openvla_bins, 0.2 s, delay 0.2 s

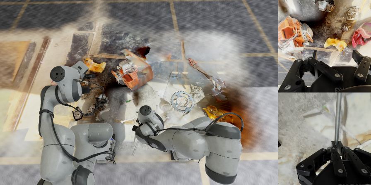R 41 261 1146, 1 47 89, -92 -33 19, 11. L -349 -100 979, 1 -6 100, -100 6 1, 88. Camera 1232, -1 -46 -89

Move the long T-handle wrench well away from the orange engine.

127 143 122 129 122 117 0 128 128 128 128 128 128 255
